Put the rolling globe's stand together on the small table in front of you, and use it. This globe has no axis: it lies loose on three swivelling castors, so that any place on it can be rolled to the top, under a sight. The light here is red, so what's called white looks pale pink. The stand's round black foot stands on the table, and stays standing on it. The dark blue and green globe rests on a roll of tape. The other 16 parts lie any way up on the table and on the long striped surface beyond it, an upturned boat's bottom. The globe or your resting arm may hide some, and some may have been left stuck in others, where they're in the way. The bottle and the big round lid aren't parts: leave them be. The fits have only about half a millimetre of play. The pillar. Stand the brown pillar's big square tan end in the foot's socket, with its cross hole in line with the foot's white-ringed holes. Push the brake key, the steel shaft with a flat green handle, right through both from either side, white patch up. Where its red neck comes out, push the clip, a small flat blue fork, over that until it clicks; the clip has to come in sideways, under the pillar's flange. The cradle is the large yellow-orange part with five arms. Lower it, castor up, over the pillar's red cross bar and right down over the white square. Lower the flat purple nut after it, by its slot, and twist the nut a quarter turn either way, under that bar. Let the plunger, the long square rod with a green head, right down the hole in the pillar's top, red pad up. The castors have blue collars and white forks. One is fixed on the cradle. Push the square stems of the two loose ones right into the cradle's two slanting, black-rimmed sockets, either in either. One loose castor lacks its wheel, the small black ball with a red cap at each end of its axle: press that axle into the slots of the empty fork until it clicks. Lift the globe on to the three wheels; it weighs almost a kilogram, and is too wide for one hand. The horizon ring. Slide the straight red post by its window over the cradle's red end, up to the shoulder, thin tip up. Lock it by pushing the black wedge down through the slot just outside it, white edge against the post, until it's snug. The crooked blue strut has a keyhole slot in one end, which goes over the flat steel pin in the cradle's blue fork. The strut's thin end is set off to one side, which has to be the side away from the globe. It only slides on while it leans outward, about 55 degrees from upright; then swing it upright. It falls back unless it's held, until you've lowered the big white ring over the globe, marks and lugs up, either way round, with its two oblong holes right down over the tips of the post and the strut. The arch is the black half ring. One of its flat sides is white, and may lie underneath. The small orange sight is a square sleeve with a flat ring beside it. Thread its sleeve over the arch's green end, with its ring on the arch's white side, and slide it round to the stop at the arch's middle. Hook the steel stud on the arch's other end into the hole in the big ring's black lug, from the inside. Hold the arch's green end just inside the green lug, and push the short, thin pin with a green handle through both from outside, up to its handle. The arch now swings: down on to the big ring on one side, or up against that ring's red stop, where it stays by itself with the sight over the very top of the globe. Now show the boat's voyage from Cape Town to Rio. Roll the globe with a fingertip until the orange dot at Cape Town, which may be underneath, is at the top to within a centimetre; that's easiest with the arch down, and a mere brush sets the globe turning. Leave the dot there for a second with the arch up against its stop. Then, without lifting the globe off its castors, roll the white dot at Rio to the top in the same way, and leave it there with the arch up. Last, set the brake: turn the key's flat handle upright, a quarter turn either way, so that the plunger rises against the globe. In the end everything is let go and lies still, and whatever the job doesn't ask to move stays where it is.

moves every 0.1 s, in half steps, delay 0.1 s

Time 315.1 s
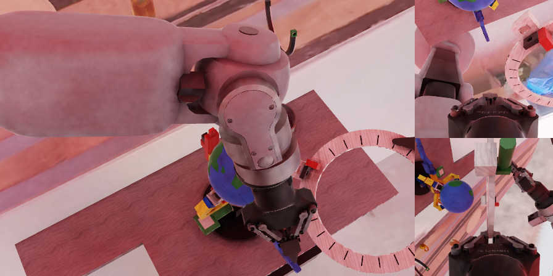C564 R565634318409531529460414468008e627565218 L532656278530585457594480527000e421569298

L494524438440474517500e499570545
L499516441440476517500
L502510449442476517500
L505506454441476519500
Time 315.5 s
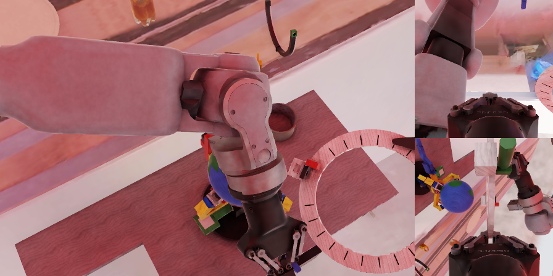C564 R565634318409531529460414468008e627565218 L531659265531567432589504545000e422580305

L509498463441476519500
L512492470441476519500
L517486477441476519500
L516486479441478521500e489576516
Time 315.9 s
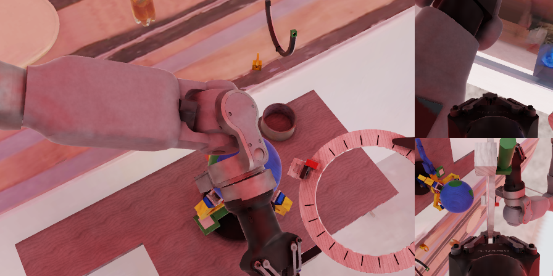C564 R565634318409531529460414468008e627565218 L534657256539534414577540550000e422593311

L519488487441478521500e484580511
L520490494441476519500
L522498504443476520500
L519506508443476521500
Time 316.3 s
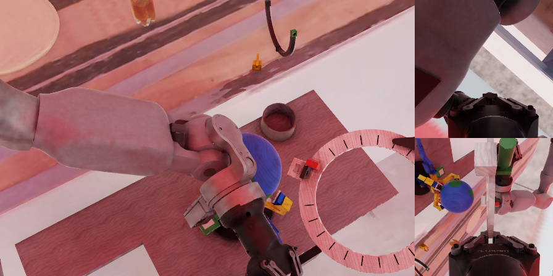C564 R565634318409531529460414468008e627565218 L538654254549506413563566541000e420606313

L521512516443476521500
L520516524441476521500
L520524532441476521500e476576487
L522528543443476521500e475574483
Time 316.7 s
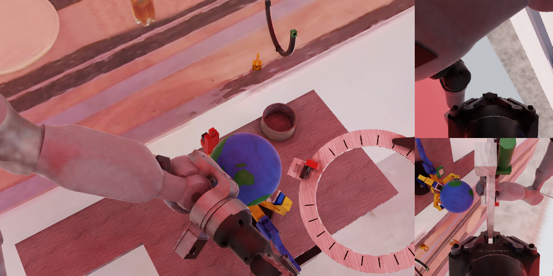C564 R565634318409531529460414468008e627565218 L543655259567478429544589514000e416621312

L521534549443474520500
L520538553445474520500
L511554549445474522500
L507558548445472522500
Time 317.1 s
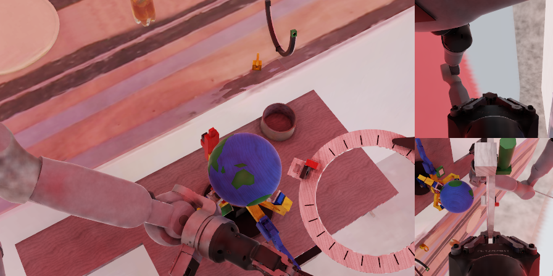C564 R565634318409531529460414468008e627565218 L547662270582464456531593483000e412634309

L496574540444472524500
L490582539445472522500e461556460
L481600537449472523500e458558453
L473606535451472523500
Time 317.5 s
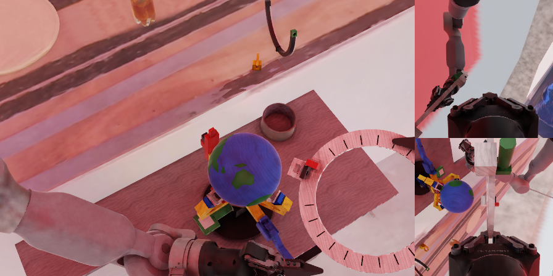C564 R565634318409531529460414468008e627565218 L547677281594468489524585453000e406643303

L469610535455470522500
L466614528457472522500
L466614528457472522500e474538458
L465614532457472522500e472538456
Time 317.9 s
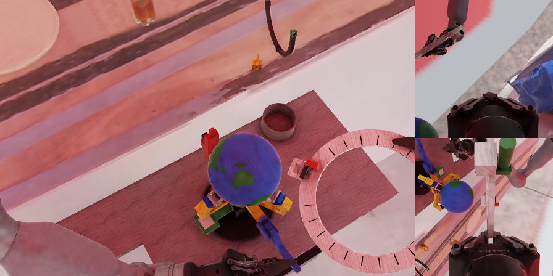C564 R565634318409531529460414468008e627565218 L541700289597484518524569432000e401651296

L468602530462474519500
L472590527468478516500
L480568520475484513500
L485552513482490511500
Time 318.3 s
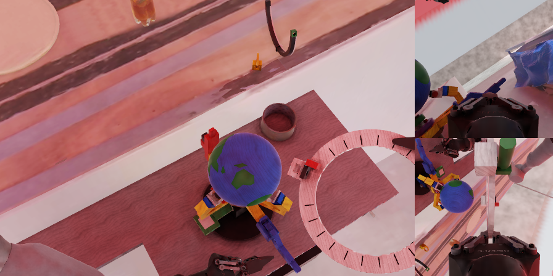C564 R565634318409531529460414468008e627565218 L534719295593504537529553420000e397657290

L495524505491496504500e494510489
L498510500e494508489
hold
hold
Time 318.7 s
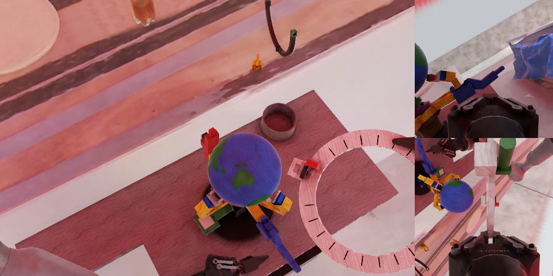C564 R565634318409531529460414468008e627565218 L533724297592509539530548418000e396658288

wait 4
R485514513497506507493
R471528525493514513493
R453552532488518520493
R442558538487522526493
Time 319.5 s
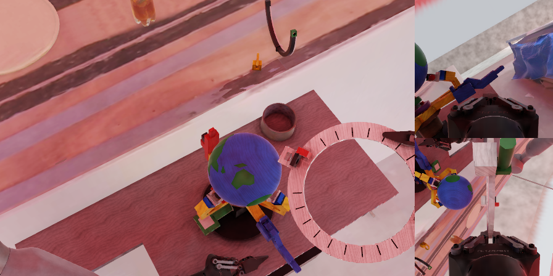C564 R561637322410526535464411472008e629567221 L533724297592509539530549418000e396658288

R433568540484524528493e531560549
R427570541484526529493e532570557
R426568543483526533493
R427570541484526531493
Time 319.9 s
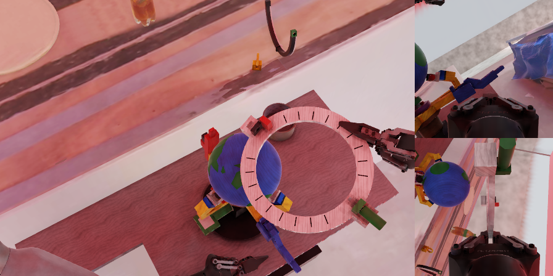C564 R551647331414513549476404485008e633576230 L533724297592509539530549418000e396658288

R434566536485522526493
R438558527486516522493
R453542521491512517493e500556553
R463534513493510513493e501550537
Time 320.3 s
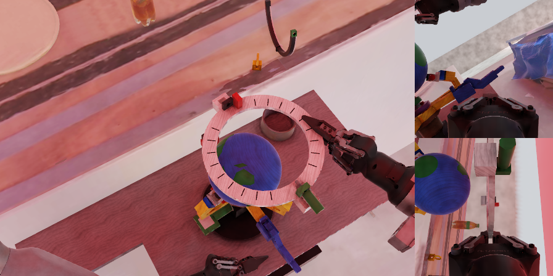C564 R538659341423502564495400497008e633588247 L533724297592509539530549418000e396658288

R482518507497506507493
R490510498
R496502499
R496502497
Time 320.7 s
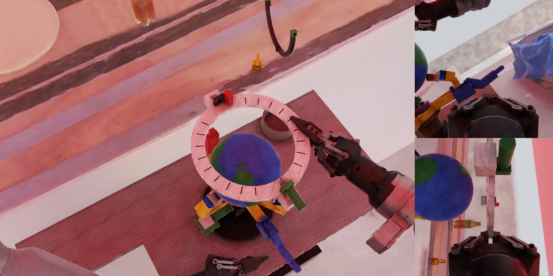C564 R535662342425500566500400499008e633593251 L533724297592509539530549418000e397658288

R496502497
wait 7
L519504506
L536506513
L544504517
L536504515
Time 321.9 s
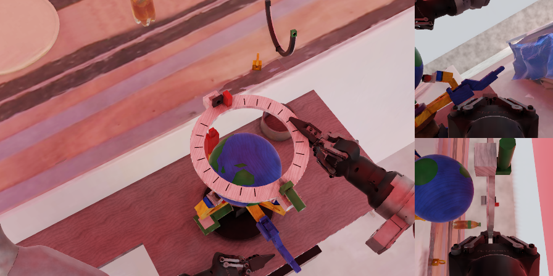C564 R535663342425500566500400499008e633593251 L537725298592509539530548418000e399660289

L522490510
L512476502
L509460496e483492491
L510450490e480492488
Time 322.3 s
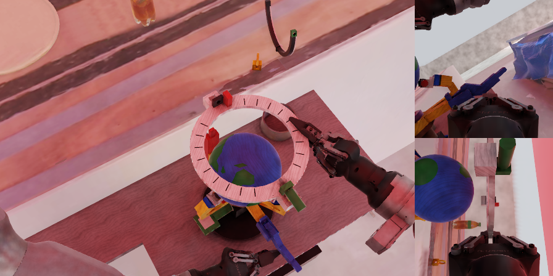C564 R535663342425500566500400499008e633593251 L541723300592509539530549418000e401660291

L505444495
L500442498
L494444511
L493448515
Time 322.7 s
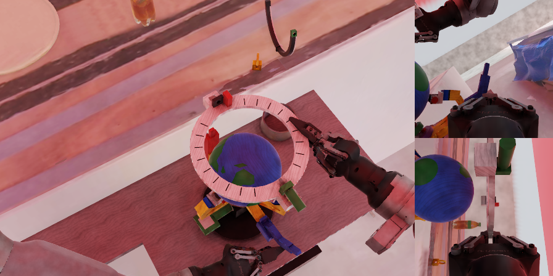C564 R535663342425500566500400499008e633593251 L541713300592509539530549418000e397656289

L491458517
L491466517
L494480509e486492489
L500490502e493502493
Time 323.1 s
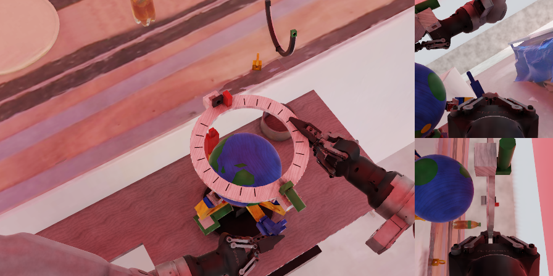C564 R535663342425500566500400499008e633593251 L539707303592509539530549418000e393651289

L503496494
L503496496
L503496496
L503498496
L503498496
L503498496
L502498498
L502498498
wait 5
R500518498504500503493
R501538496507498505493
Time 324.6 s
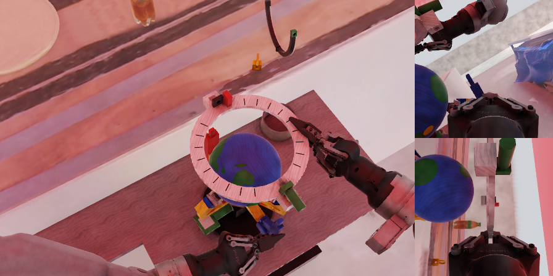C564 R535663342425500566500400499008e633593251 L539706303592509539530549418000e392651288

R505558497505500505493
R506558501504500503493
R504538501e502540511
R504530503e506534503
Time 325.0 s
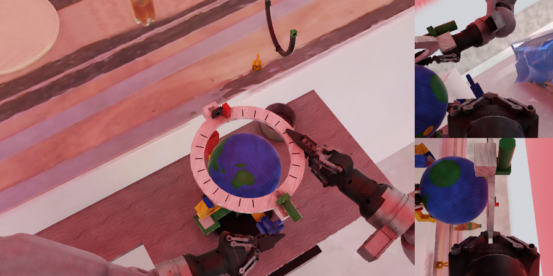C564 R534672341424494565503400495008e632602258 L539706303592509539530549418000e392651288

R505526505
R504532503
R502526502
R502520500
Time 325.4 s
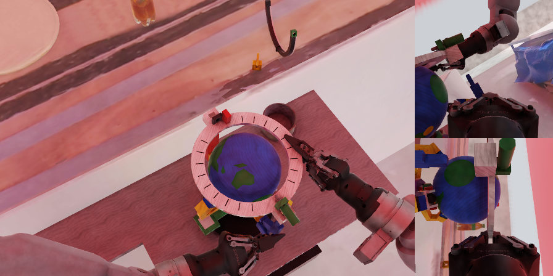C564 R535677341424494565503400495008e632607259 L539706303592509539530549418000e392651288

R504514503
R504514503
R502512502
R502512500
